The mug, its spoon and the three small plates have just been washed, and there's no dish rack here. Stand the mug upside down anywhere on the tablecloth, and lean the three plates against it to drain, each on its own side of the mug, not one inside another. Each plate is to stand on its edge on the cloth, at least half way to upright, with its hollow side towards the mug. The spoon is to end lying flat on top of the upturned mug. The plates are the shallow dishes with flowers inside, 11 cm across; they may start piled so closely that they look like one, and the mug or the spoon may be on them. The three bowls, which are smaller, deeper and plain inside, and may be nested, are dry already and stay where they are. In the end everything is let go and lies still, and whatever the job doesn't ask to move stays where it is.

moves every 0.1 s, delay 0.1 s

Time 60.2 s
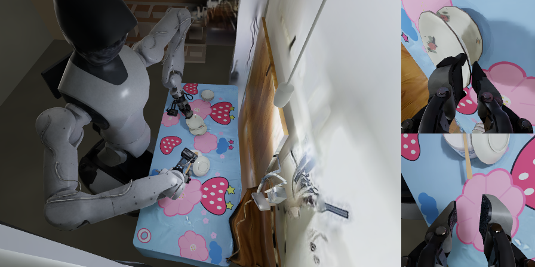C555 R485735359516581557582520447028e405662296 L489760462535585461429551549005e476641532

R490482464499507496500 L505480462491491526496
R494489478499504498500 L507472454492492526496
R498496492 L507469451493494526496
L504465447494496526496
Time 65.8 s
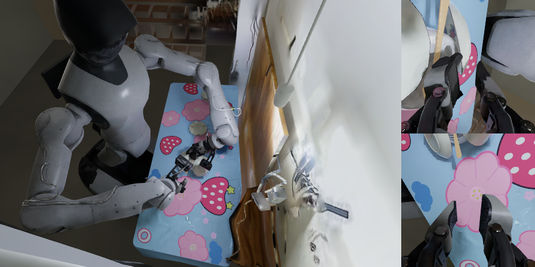C555 R482730348523581554580516442028e394659293 L489753395422562494438421499015e512671459

L516472499e507478500
L513477499e506479498
L509485501
L506490500
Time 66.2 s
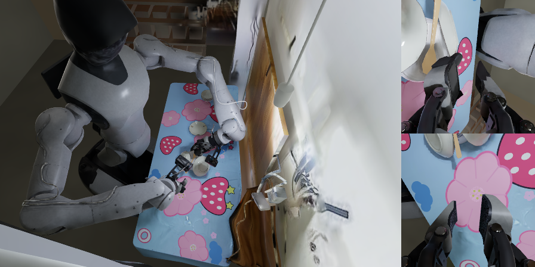C555 R482730348523581554580516442028e394659293 L495744395422562493438421499015e514664459

L502494500
L501497500
hold
hold
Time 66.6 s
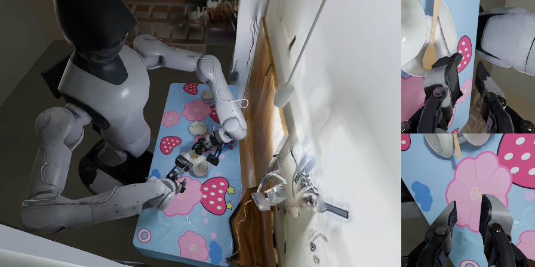C555 R482730348523581554580516442028e395659293 L496742395422562493438422499015e514663459

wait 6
R493504511499501504500
R485508522498502508500
R480513541498498509500
R479517552497495509500
R482519560498491505500
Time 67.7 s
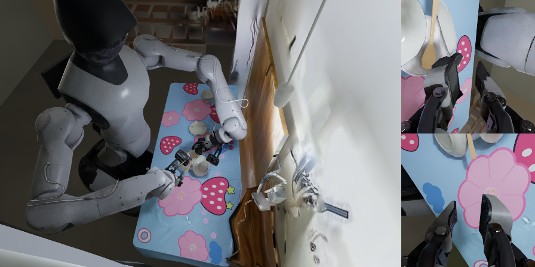C555 R477734358515585550577522440028e399660294 L496742395422562493438422499015e514663459

R486518561498488501500
R492519561498486496500e532524517
R495519563499484492500e532528521
R498519564499482488500
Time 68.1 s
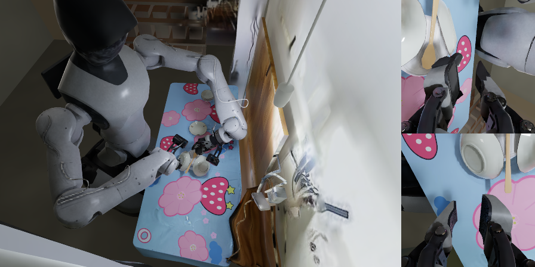C555 R473742381509587548586517452028e412666299 L496742395422562493438422499015e514663459

R502518563498479485500
R504519562498477482500
R508521561497475479500e530525535
R509522557496474477500e526525536
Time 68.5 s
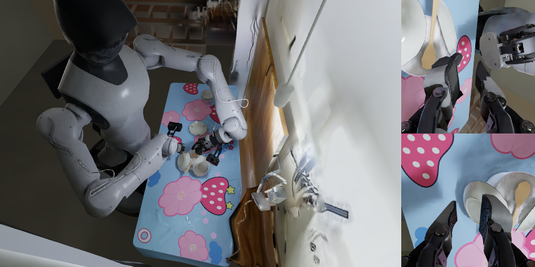C555 R477749405518586548598491481028e425675310 L496742395422562493438422499015e514663459

R511522555496474475500
R512522548495474474500
R513521543495474474500
R514520536495475473500
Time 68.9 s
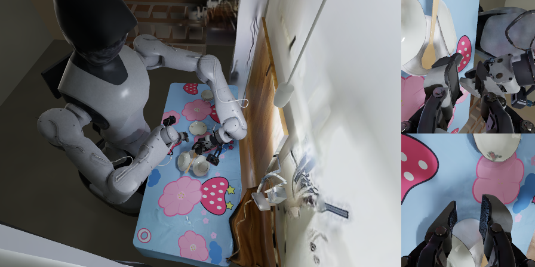C555 R484757425532580551586453519028e435681324 L496742395422562493438422499015e514663459

R515520531494476473500e514507528
R512518524494480477500e510506524
R510515520496484481500
R507511513497488487500
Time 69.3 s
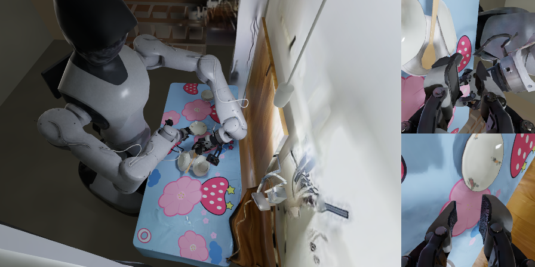C555 R490764436543569558553429547028e440683334 L496742395422562493438422499015e514663459

R504508508497492492500
R502504504498496496500
R500502502
hold
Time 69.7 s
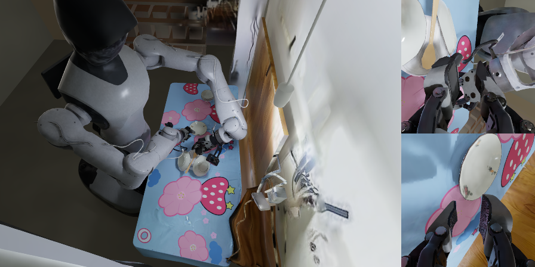C555 R492766439544567560540426553028e442683338 L496742395422562493438422499015e514663459

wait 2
R502506502
R503511505
R503516508
R503519511
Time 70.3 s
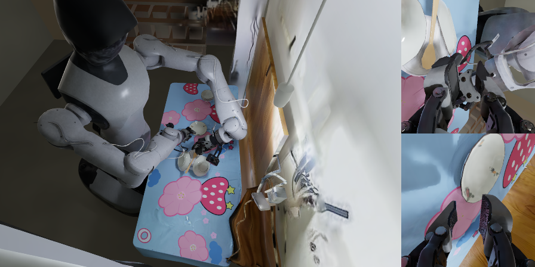C555 R493769440544567560540426554028e442685340 L496742395422562493438422499015e514663459

R504516510
R504512510
R504509509
R503507508
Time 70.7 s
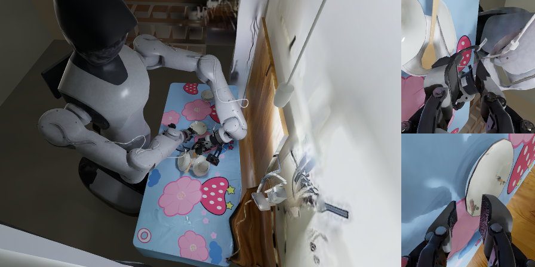C555 R495775444544567560540426554028e442688346 L496742395422562493438422499015e514663459

R502505505e495509504
R501503504e495509502
R500502501501501501472
R500501500501501500472
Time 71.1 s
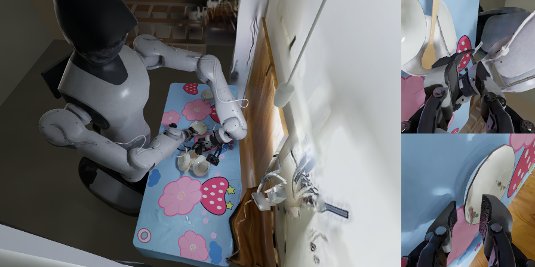C555 R496776446544567560540426554022e441691348 L496742395422562493438422499015e514663459

R500501500500500500485
R500500500500500500495
R500500500500500500495
R500500500500500500495
R500489500
R500477500
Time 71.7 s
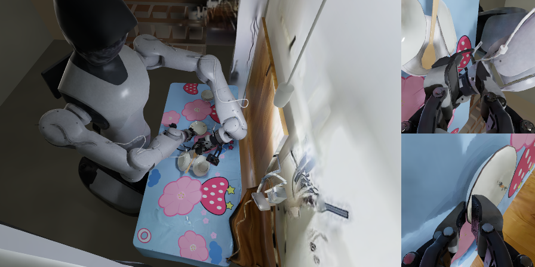C555 R496776446544567560540426554006e441691347 L496742395422562493438422499015e514663459

R501470501
R502470500
R501482500
R502492500
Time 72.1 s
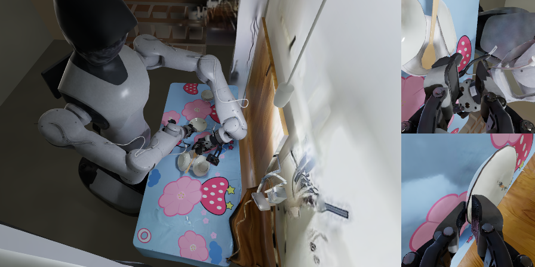C555 R496767446544567560540426554006e443687344 L496742395422562493438422499015e514663460

hold
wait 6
L504495511501494500500
L509490523501488500500
L518487539501485498527
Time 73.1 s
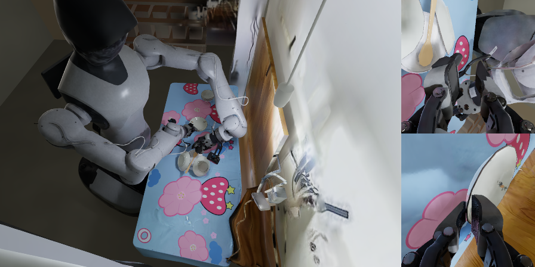C555 R496765446544567560540426554006e443686343 L496740398422562489438421495015e514661465

L521486548502484497527
R500498498504507506495 L524487552501485495540
R501496496509513513495 L525489552500487494528
R502493493514520520495 L526491552499489493540
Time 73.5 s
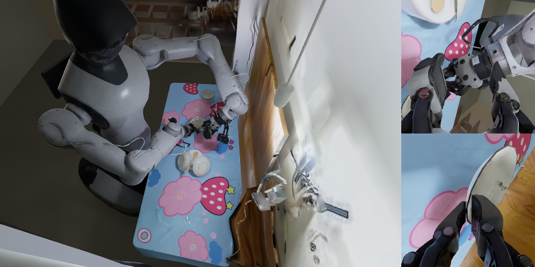C555 R496765445544567560548426548006e441687342 L506735417430566473437425480057e512653489

R503490490517526525495 L527493551498490492527
R503488488518528527495 L528495551497491491539
R503487487519527527495e474524489 L530496551497492490527
R504486485519526527495e474524491 L526498543497493490520
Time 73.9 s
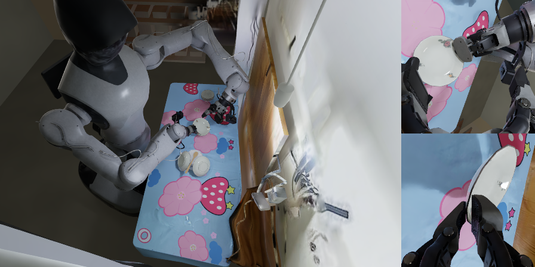C555 R498760441541568560583444506006e435694337 L517732438443573463431432474107e504649508

R504486484518527528495 L523499535496494490508
R505485483518527528495 L516499523496497492500
R505483484518526528495 L511499515497498494500
R505483481517526528495 L506500506499499497500
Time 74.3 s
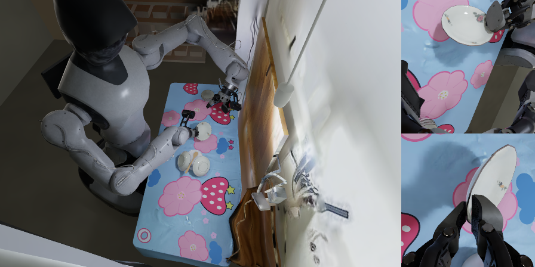C555 R499754434537568563591487461006e426701335 L525732451455577456425440472120e496647517

R505481481517525528495 L502500502
R505482481517525528495
R506482481517526528495e484515507
R505482481516526529495e485514510
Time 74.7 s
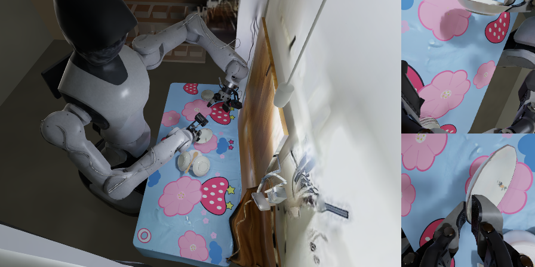C555 R501746426533567566565535432006e420706334 L526732452456578455424441472120e495647518

R505481482517526529495
R505480484516525529495
R505482483515525529495
R505492486513524526495
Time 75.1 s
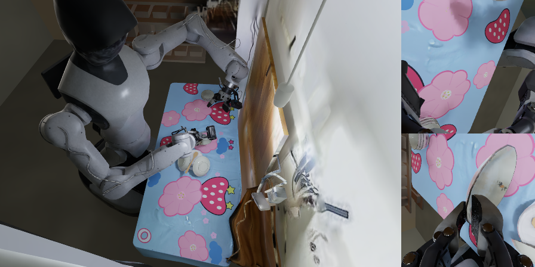C555 R503739417530566569512569429006e416710338 L526732452456578455424441472120e495647518

R503503487512522525495
R500518494507512515495
R500528499502503504495
R498525501e493507511
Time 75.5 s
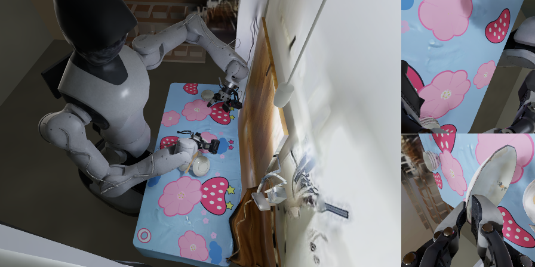C555 R505742413530565570476576440006e414712341 L526732452456578455424441472120e495647518

R497518501e494506509
R498507503
R499503502
hold
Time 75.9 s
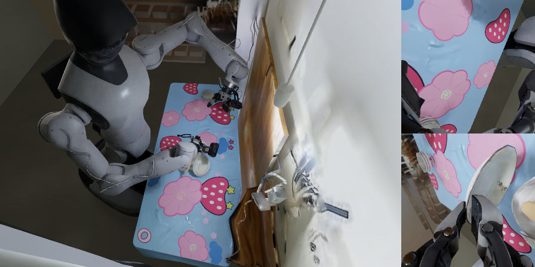C555 R504747412529565570476576440006e412714344 L526732452456578455424441472120e495647518

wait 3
R501504504
R502508507
R501512510
R501515510
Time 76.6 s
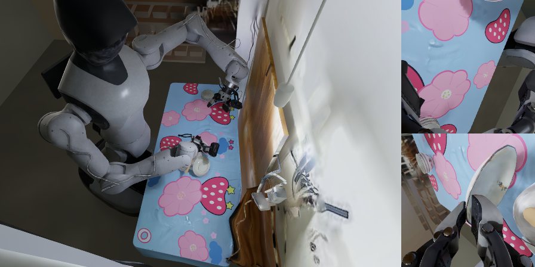C555 R505750414530565570476576440006e412714345 L526732452456578455424441472120e495647518

R500513507
R499509503
R499506501
R499504501
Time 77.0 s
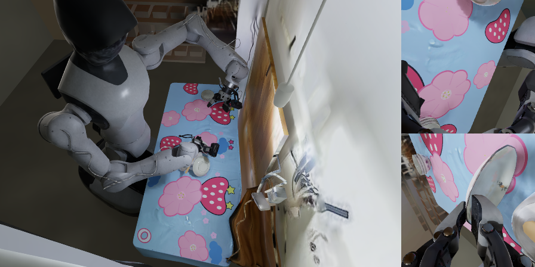C555 R505754416529565570476576440006e413715347 L526732452456578455424441472120e495647518

R499502501
hold
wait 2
R499501500501500499514
R500500500501500499509
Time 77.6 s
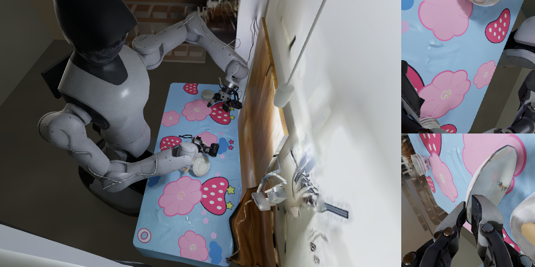C555 R505755417529564571476576440007e413715347 L526732452456578455424441472120e495647518

R500500499500501501505
hold
hold
hold
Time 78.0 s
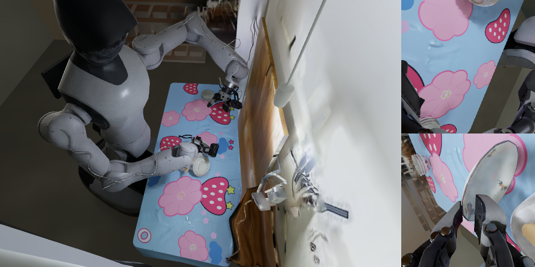C555 R505755417530564571475577441014e412715347 L526732452456578455424441472120e495647518

R499501496
R497501493
R495503489
R494504487
R493505485
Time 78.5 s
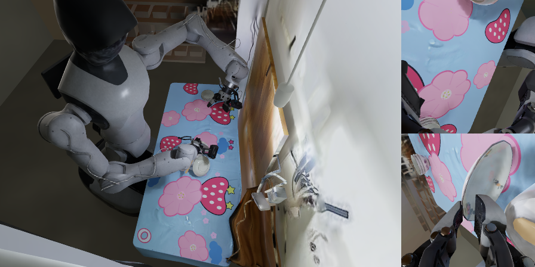C555 R504755414530564570476577440014e411715346 L526732452456578455424441472120e495647518

R493505484
R492502483
R492499483
R492492482
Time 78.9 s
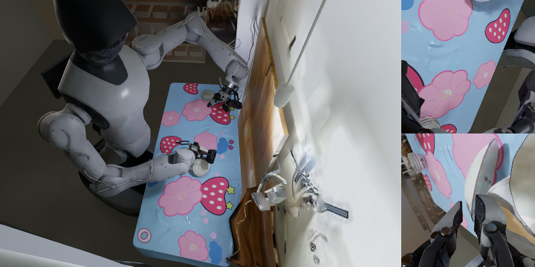C555 R501756408530564570475576440014e407715342 L526732452456578455424441472120e495647518

R491486481
R492476480
R492469480
R494463472496497498510
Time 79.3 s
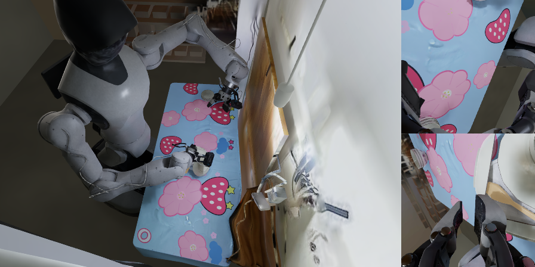C555 R498749401529564571475576441014e404714336 L526732452456578455424441472120e495647518

R495461463493494497510
R498465458492495497537
R499470458492496498532
R499478467495497499539
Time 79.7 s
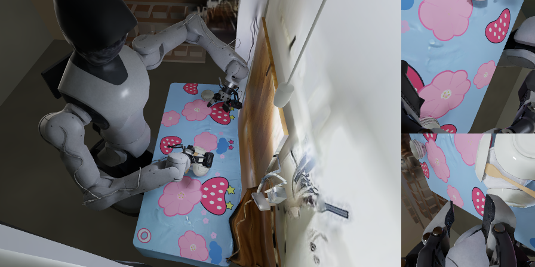C555 R495735387526570567481572433043e405708325 L526732452456578455424441472120e495647518

R500482475497499500523e503479475
R498489483498500501517e501480477
R498494484497501502507
R498497492
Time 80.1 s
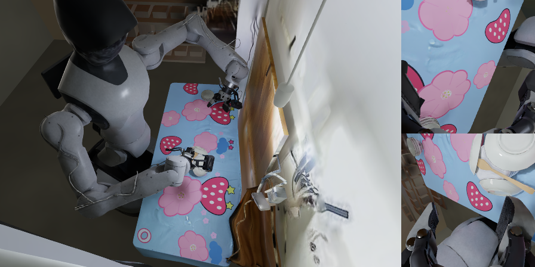C555 R494728378524572565482569430077e406701317 L526732452456578455424441472120e495647518

R499499497
hold
hold
hold
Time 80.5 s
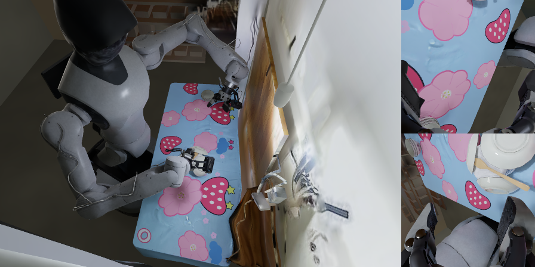C555 R494728377524573564481568430079e406700316 L526732452456578455424441472120e495647518

hold
hold
hold
hold
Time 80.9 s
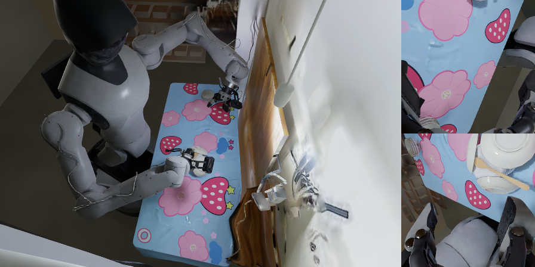C555 R494728377524573564481568430079e406700316 L526732452456578455424441472120e495647518

hold
hold
hold
hold
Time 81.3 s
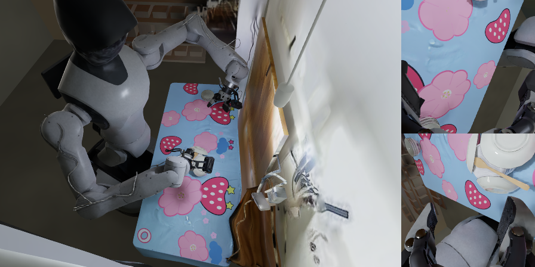C555 R494728377524573564481568430079e406700316 L526732452456578455424441472120e495647518

hold
hold
hold
hold
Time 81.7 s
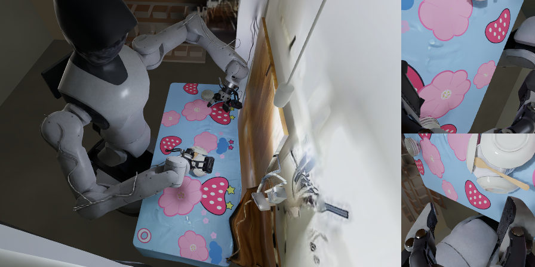C555 R494728377524573564481568430079e406700316 L526732452456578455424441472120e495647518

done
